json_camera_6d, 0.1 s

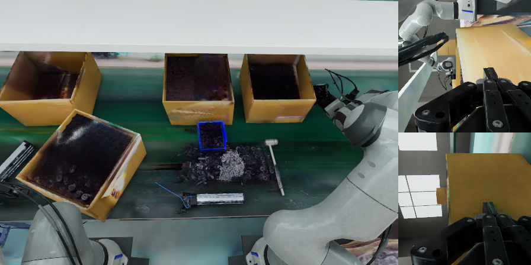R 536 -229 1093, -36 -74 56, 1 60 80, 0. L -603 208 783, 98 17 7, -14 48 86, 0. Camera 942, 3 -50 -87
{"right": {"position": [0.536, -0.229, 1.093], "rotation": [0.932, -0.299, 0.206, 0.015, 0.598, 0.801], "gripper": 0.000}, "left": {"position": [-0.603, 0.208, 0.783], "rotation": [-0.111, 0.860, -0.497, -0.139, 0.482, 0.865], "gripper": 0.000}}

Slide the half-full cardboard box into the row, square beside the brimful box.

{"right": {"position": [0.499, -0.237, 1.092], "rotation": [0.919, -0.328, 0.218, 0.018, 0.589, 0.808], "gripper": 0.000}, "left": {"position": [-0.603, 0.208, 0.783], "rotation": [-0.111, 0.860, -0.498, -0.139, 0.482, 0.865], "gripper": 0.000}}
